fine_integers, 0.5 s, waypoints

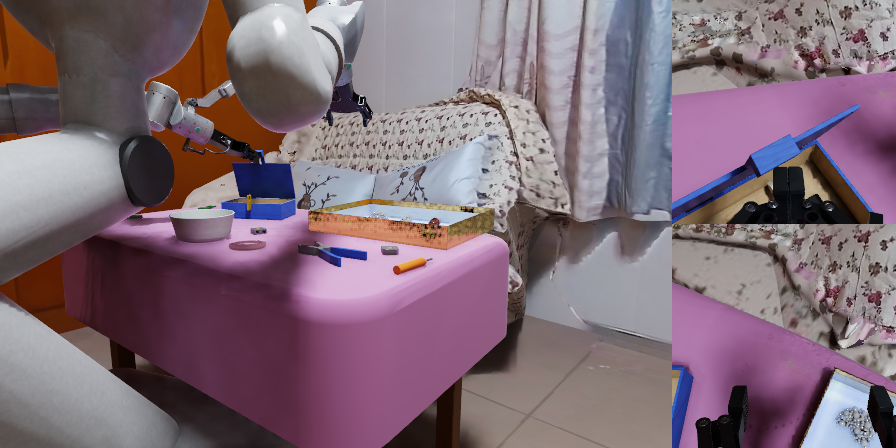R 460 -218 231, 80 15 -58, 16 -99 -3, 69. L 463 23 145, 81 -40 -43, -44 -90 1, 0. Camera -518 -566 180, 92 35 -17, 36 -93 -1
46023,-21785,23135,-26970,-1995,-13844,6940,46266,2313,14483,24085,-5525,15118,0

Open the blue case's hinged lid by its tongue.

46023,-21785,23135,-26970,-1995,-13844,6940,52843,3090,16076,24082,-5471,15183,0
